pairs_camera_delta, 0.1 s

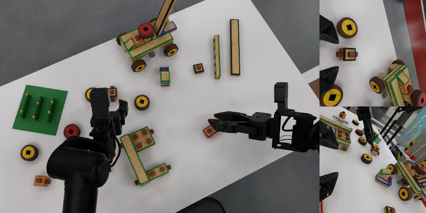R 161 38 939, -86 -12 50, 51 -28 81, 47. L -156 -13 1006, -5 -44 89, 100 -7 2, 46. Camera 1004, 0 -31 -95

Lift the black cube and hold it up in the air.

R: position x=+0 y=+0 z=+0 rotation rx=+0.0 ry=+0.0 rz=+0.0 grip=+1 | L: position x=-3 y=-7 z=+15 rotation rx=+0.4 ry=-0.2 rz=+0.0 grip=+1
